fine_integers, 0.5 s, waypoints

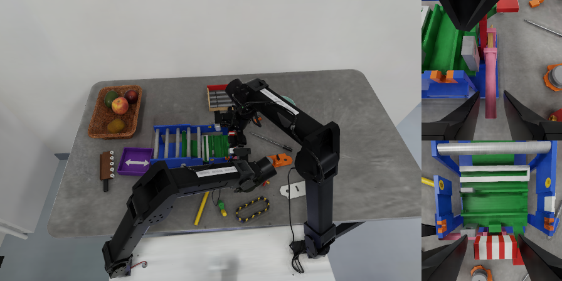R 365 -81 143, 1 24 -97, 100 -5 0, 63. L 281 -96 75, 68 0 -74, -3 -100 -2, 27. Camera -134 23 865, 57 -4 -82, -8 -100 -1
36487,-8142,14333,-21390,-20408,-2613,6255,28091,-9583,7451,-29211,509,-11349,2727

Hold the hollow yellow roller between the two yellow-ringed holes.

36693,-8202,14407,-21388,-20444,-2673,6230,25710,-9370,9498,-29247,547,-11382,2692
